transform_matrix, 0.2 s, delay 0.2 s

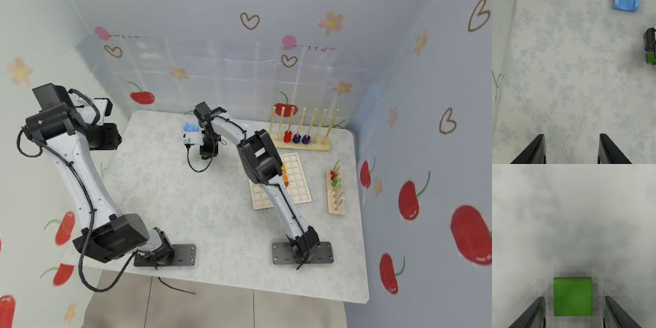R 398 121 25, -1 35 -94, 100 4 0, 37. L 260 331 325, 51 1 -86, 1 -100 -1, 34. Camera -168 -46 914, 50 0 -87, -1 -100 -1
right matrix: -0.040 0.999 -0.012 0.398 0.936 0.041 0.349 0.121 0.349 0.003 -0.937 0.025; gripper: 0.037
left matrix: 0.860 0.010 0.511 0.260 0.005 -1.000 0.012 0.331 0.511 -0.008 -0.860 0.325; gripper: 0.034

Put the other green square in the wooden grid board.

right matrix: -0.037 0.999 -0.020 0.396 0.940 0.041 0.340 0.119 0.340 -0.006 -0.940 0.014; gripper: 0.038
left matrix: 0.860 0.009 0.510 0.260 0.004 -1.000 0.011 0.331 0.510 -0.007 -0.860 0.325; gripper: 0.033
